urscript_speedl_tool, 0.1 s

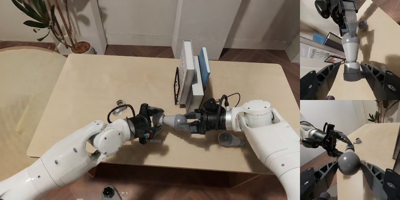R 115 639 337, -89 43 17, 37 44 82, 57. L 40 650 354, 71 50 50, -6 75 -66, 52. Camera 770, 0 83 56, 100 0 0

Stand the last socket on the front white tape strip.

speedl(in_tool([0.006, -0.058, 0.007, -0.54, -0.17, 0.18]), a=5) # right
rq_move(206) # right
speedl(in_tool([-0.006, -0.008, 0.013, 0.04, -0.67, -0.10]), a=5) # left
rq_move(100) # left
